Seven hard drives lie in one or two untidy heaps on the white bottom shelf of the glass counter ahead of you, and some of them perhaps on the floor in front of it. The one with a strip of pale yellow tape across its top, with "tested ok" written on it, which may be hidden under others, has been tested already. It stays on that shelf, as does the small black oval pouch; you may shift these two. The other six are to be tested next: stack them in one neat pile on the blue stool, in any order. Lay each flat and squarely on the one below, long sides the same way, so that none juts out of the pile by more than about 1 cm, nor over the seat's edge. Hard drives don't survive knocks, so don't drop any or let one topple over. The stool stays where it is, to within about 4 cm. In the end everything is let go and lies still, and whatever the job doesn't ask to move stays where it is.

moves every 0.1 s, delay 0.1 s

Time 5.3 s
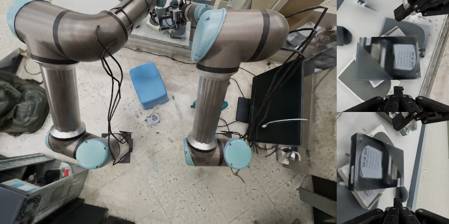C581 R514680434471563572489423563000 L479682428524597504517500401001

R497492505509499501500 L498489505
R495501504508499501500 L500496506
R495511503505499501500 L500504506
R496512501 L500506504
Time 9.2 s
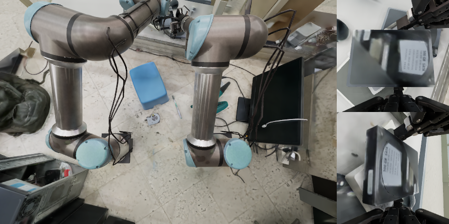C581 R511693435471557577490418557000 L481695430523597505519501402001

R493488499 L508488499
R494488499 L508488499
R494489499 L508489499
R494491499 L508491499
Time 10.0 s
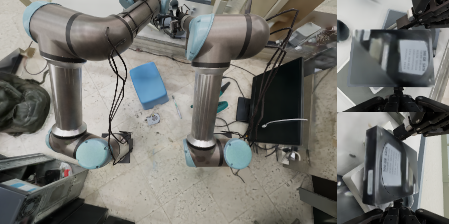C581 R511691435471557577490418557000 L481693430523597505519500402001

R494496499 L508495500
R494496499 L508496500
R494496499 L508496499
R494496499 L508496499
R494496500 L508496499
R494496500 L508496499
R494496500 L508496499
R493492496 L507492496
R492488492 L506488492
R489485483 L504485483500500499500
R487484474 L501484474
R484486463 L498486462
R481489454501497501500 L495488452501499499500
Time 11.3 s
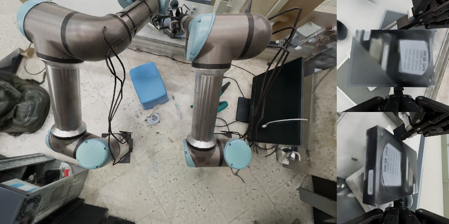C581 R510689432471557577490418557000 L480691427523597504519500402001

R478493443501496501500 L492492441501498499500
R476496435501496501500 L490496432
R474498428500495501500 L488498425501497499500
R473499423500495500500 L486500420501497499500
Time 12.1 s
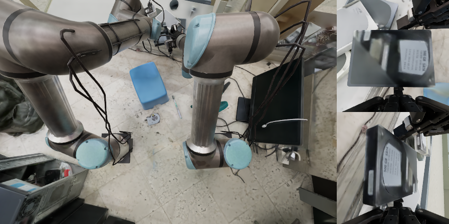C581 R501689401467557575487419557000 L471690395522597506524500403001

R472501419501493501500 L485501414501496499500
R472501418501493501500 L485502415501496499500
R471501418500493501500 L484502415501496499500
R472501418500494501500 L484502415501496499500
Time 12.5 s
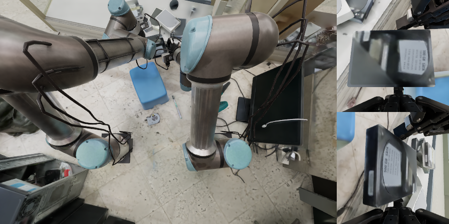C581 R495690382464557574484418556000 L466691374522597507528500404001

R472501418500494501500 L484502415501496499500
R472501418501494501500 L484502415501496499500
R472502418501494500500 L484502416501496499500
R471502418501495500500 L484502416501497499500
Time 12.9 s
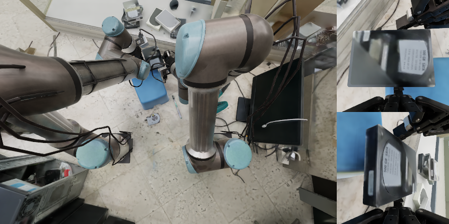C581 R490691363461557572482418555000 L461692354522597508532500405001

R473505423500495500500 L485503422501497499500
R475506427500496501500 L486504427
R477509437500496501500 L488507437
R479511444500497501500 L490510446501499498500
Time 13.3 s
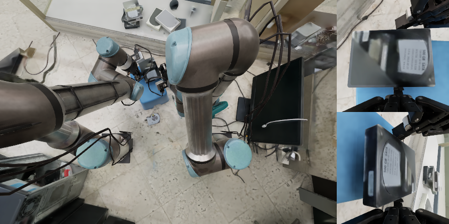C581 R484692345459557571480418554000 L456694334521597508535501406001

R483514457 L494513459
R486517468 L497515470
R489515479 L500513481
R492514487 L502512490
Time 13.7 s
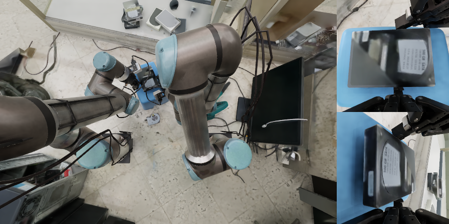C581 R481696334458557571480418554000 L453697323521597509536501407001

R493511492 L504509495
R494508495 L504506499
R495506497 L505504500
R495504497 L505503501
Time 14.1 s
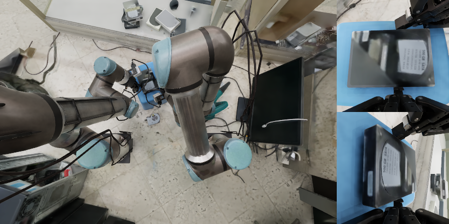C581 R480699332458557571480418554000 L452700321521597509536501407001

R495503498 L505501501
R495501498 L505500501
R495500498 L505499501
R495500498 L505499501
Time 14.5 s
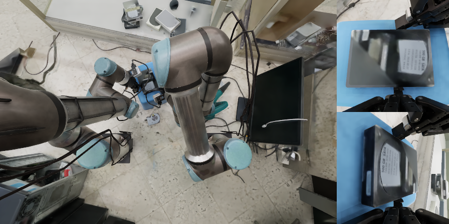C581 R480700332458557571480418554000 L452701321522597509536501407001

R495500498 L505499501
R495500498 L505498501
R495500498 L505498501
R495500498 L505498501
R495500498 L505498501
R495500498 L505498501
R495500498 L505498501
R495500498 L505498501
R495500498 L505498501
R495501498 L505498501
R495502498 L505499501
R497502498 L503499500
R499501499 L501499500
R501501500 L499499499
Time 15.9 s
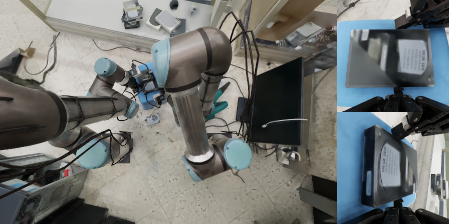C581 R480700332458557571480418553000 L452702321522597509536501407001

R504501501 L497499498
R506501502 L495499497
R508500503 L493499496
R508492503 L493492496
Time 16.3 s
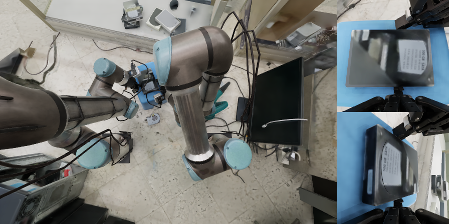C581 R481700332457557570480418554000 L451701321523597509536501407001

R505485503 L495484497
R505472507 L499472502
R505461512 L502462508
R510459529 L507460528
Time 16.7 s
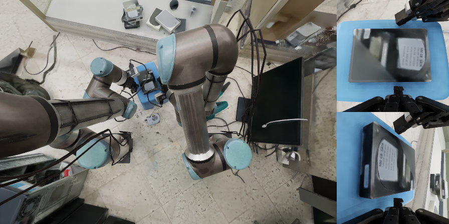C581 R482697333457557570480418554000 L450698321523597509536501407001

R515461545500502500500 L511461545500502500500
R524470561499508500500 L512470567502508501500
R530478572498514500500 L513479584504515502500
R535485576497520500500 L512487596506521502500
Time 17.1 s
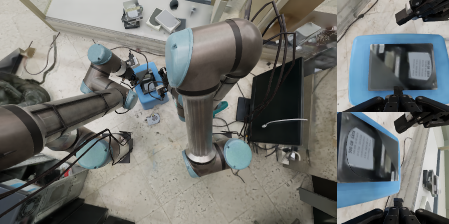C581 R485689342458557570481419555000 L453689330523597510534501406001

R537490577496524500500 L511492603507526502500
R537492573496528500500 L511495607509530502500
R536494570496530501500 L510497608509532501500
R534494565496531501500 L512498608510533501500
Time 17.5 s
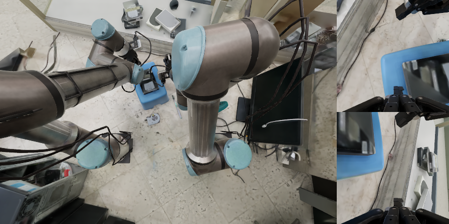C581 R494686359472560575491420560000 L456687354523597511514507401001

R531494561496532502500 L513499608510534500500
R528494558496532502500 L516499608510534499500
R525494556496533502500 L518499608510535498500
R523494555496532503500 L522499607510534498500
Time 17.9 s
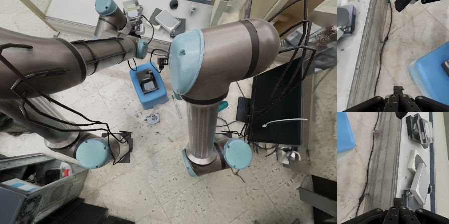C581 R502686374491563577509423563000 L459686381526596512487516402001

R521494555496532503500 L524499607510534497500
R519495556496531503500 L528498606510533496500
R518496558496530503500 L530498605509532496500
R516497561497529503500 L533498604508530495500
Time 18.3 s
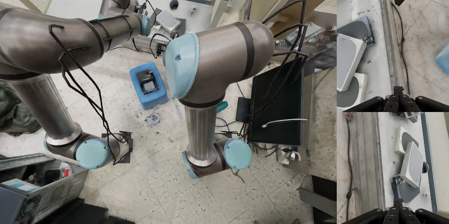C581 R507685388510565575527426561000 L466686407532594512460524411001

R516496563497527503500 L535498603507529495500
R515497564498523503500 L534499596506525496500
R515497564499520503500 L533499589505521496500
R515500561499514502500 L528501577504515497500
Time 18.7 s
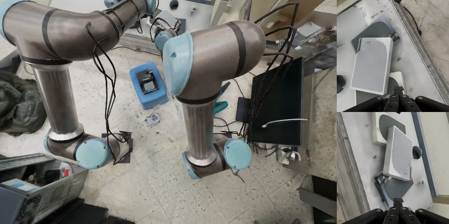C581 R511684402525568569543428555000 L474685432538592509442531425001

R517502558500509501500 L524503567502509498500
R514506547500505501500 L517508549501505499500
R512511536 L512512536
R508510523 L507511521
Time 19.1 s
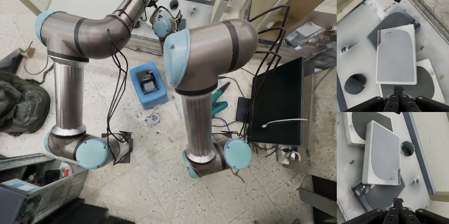C581 R515685416530568567548429551000 L480686449540591508436534432001

R505507514 L504509512
R503504508 L502506506
R502502504 L501503502
R502501502 L501502500
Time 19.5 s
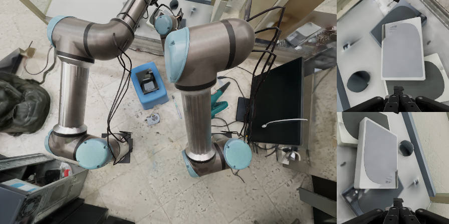C581 R516687420530568566549429551000 L482688453540591508435534432001

R501500502
hold
hold
hold
hold
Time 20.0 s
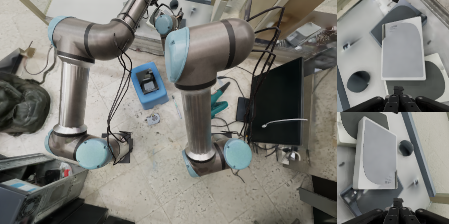C581 R516687420530568566549429551000 L482688453540591507435534432001

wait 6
R500505501 L501504501
R499510502 L502509501
R499518503 L503517501
R499524504 L503525501
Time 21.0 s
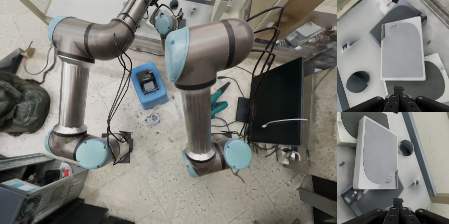C581 R516688421530569566549429551000 L482689453540591507435534432001

R499528504 L503530500
R499530503 L502532499
R498527503 L502529498
R498524503 L502526498
